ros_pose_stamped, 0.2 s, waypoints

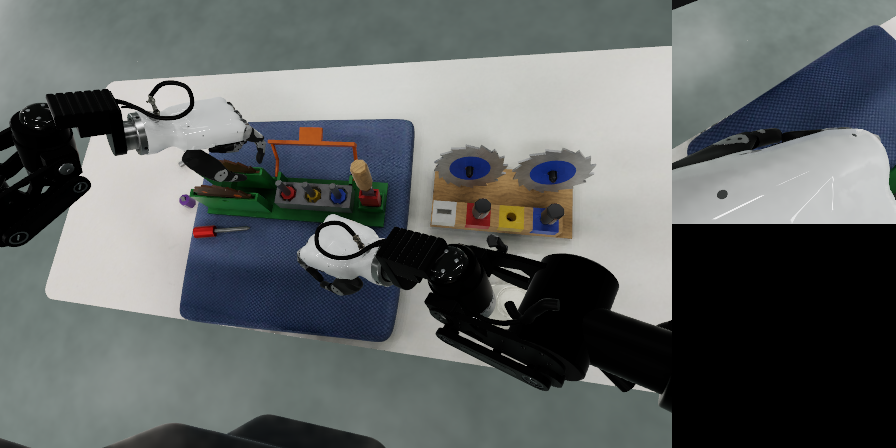R 273 18 162, -48 44 -76, 57 81 11, 0, tips -37 136 215, -32 151 203, -40 120 159, -60 125 150, -80 130 142. L 428 139 216, -30 -42 -85, 81 -59 1, 27, tips 36 124 223, 32 167 208, 41 123 159, 61 128 151, 82 135 145. Camera 228 -136 745, 22 23 -95, 14 -97 -20
right_pose: {position: {x: 0.2728, y: 0.0183, z: 0.1618}, orientation: {x: -0.265, y: -0.899, z: -0.152, w: 0.313}}
right_gripper: {position: 0.0000}
right_thumb: {thumb_x: -0.0366, thumb_y: 0.1357, thumb_z: 0.2154}
right_index: {index_x: -0.0316, index_y: 0.1513, index_z: 0.2026}
right_middle: {middle_x: -0.0395, middle_y: 0.1199, middle_z: 0.1586}
right_ring: {ring_x: -0.0601, ring_y: 0.1249, ring_z: 0.1500}
right_little: {little_x: -0.0802, little_y: 0.1299, little_z: 0.1420}
left_pose: {position: {x: 0.4284, y: 0.1391, z: 0.2160}, orientation: {x: 0.860, y: 0.434, z: -0.240, w: 0.125}}
left_gripper: {position: 0.0272}
left_thumb: {thumb_x: 0.0362, thumb_y: 0.1236, thumb_z: 0.2227}
left_index: {index_x: 0.0317, index_y: 0.1672, index_z: 0.2076}
left_middle: {middle_x: 0.0410, middle_y: 0.1228, middle_z: 0.1593}
left_ring: {ring_x: 0.0614, ring_y: 0.1279, ring_z: 0.1512}
left_little: {little_x: 0.0818, little_y: 0.1347, little_z: 0.1448}

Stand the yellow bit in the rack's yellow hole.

right_pose: {position: {x: 0.2730, y: 0.0185, z: 0.1621}, orientation: {x: -0.265, y: -0.899, z: -0.152, w: 0.313}}
right_thumb: {thumb_x: -0.0362, thumb_y: 0.1353, thumb_z: 0.2157}
left_pose: {position: {x: 0.4297, y: 0.1261, z: 0.2099}, orientation: {x: 0.871, y: 0.421, z: -0.226, w: 0.111}}
left_gripper: {position: 0.0327}
left_thumb: {thumb_x: 0.0362, thumb_y: 0.1237, thumb_z: 0.2227}
